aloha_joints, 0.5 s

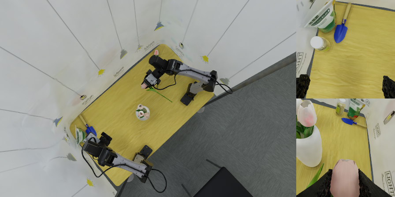R joints 20 78 81 -53 -43 -56, 273 -85 315, 21 81 -55, 96 -8 25, 33. L joints 13 77 99 -85 6 11, 271 359 318, 45 1 -89, 1 -100 0, 94. Camera 65 137 1533, 11 -14 -98, -78 -62 0
[0.229, 1.348, 1.727, -1.484, 0.098, 0.188, 1.00, 0.353, 1.353, 1.417, -0.923, -0.757, -0.981, 0.35]

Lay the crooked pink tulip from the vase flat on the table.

[0.229, 1.348, 1.727, -1.484, 0.098, 0.188, 1.00, 0.390, 1.493, 1.402, -0.913, -0.565, -0.844, 0.29]
